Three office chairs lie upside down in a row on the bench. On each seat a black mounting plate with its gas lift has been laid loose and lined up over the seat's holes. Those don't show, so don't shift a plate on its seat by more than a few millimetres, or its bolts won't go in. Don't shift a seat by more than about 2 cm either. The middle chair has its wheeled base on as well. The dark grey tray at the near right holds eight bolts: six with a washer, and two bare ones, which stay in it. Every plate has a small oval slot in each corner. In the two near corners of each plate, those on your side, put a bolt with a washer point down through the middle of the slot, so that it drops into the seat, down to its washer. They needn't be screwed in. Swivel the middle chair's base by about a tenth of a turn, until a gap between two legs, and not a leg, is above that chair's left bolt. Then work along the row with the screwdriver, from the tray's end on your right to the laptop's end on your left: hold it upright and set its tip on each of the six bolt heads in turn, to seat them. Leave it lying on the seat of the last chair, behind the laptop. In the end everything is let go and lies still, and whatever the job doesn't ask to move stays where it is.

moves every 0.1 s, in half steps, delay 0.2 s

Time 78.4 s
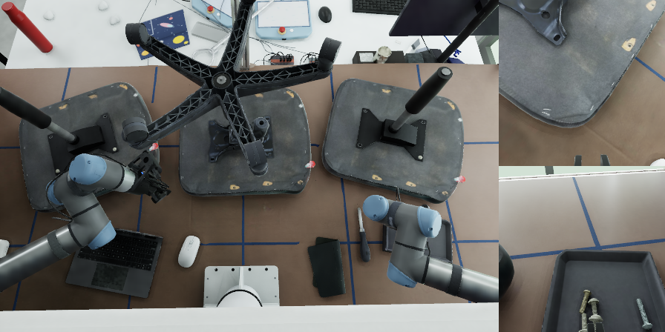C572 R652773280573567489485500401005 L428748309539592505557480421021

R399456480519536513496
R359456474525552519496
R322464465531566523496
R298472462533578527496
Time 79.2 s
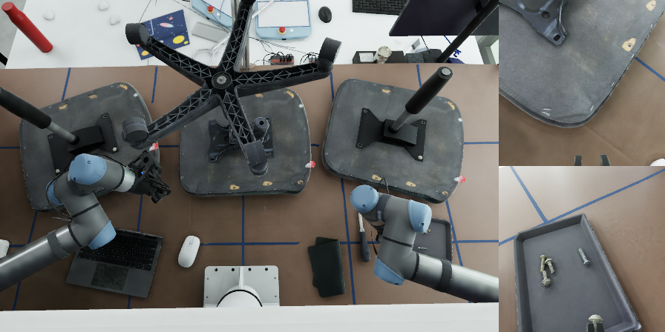C572 R624766274557579477449512415005 L428748309539592505557480421021

R263492470531594525496
R261494472529594525496
R261496476527596523496
R261498478525596523496
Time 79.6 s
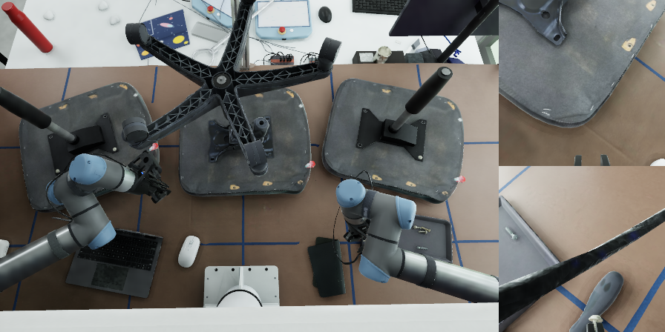C572 R596765270538588470420515442005 L428748309539592505557480421021

R261502482517596523496
R261504484511598524496
R261508488499598524496
R261510490491596526496
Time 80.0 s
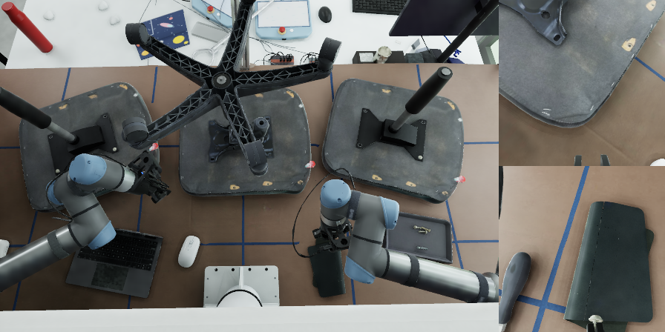C572 R568765268516594469403510480005 L428748309539592505557480421021

R264514494479596529496
R266518496469594531496
R272520500461594532496
R276520505455592534496
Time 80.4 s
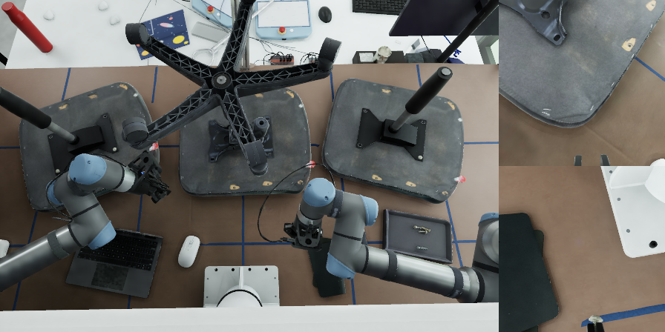C572 R539766267492594466402500521004 L428748309539592505557480421021

R282518511451590534496
R288518513449590534496
R308526514453582530496
R328534513457574528496
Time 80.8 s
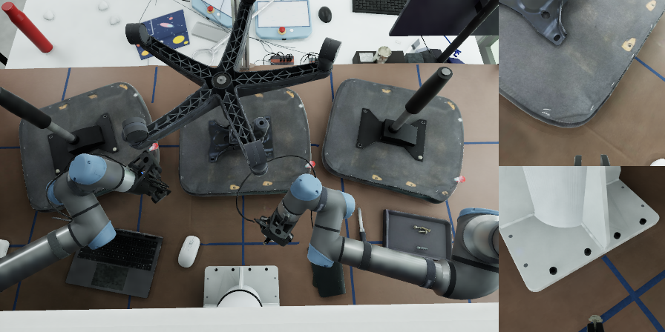C572 R512769268465584459418493557004 L428748309539592505557480421021

R366548508465556521496
R398560506475542517496
R434560503482528511496
R462560500490516506496
